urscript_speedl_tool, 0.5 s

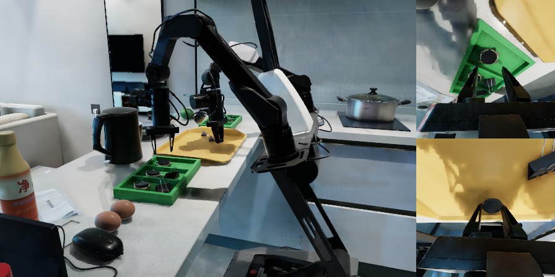R 49 350 1194, 16 98 -7, 44 0 90, 37. L -148 318 949, 1 100 0, 95 -1 30, 46. Camera 389, 0 28 96, 100 0 0

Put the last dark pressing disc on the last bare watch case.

speedl(in_tool([0.002, 0.002, -0.002, 0.00, 0.00, 0.00]), a=5) # right
rq_move(183) # right
speedl(in_tool([0.002, 0.002, 0.001, 0.00, 0.00, 0.00]), a=5) # left
rq_move(138) # left
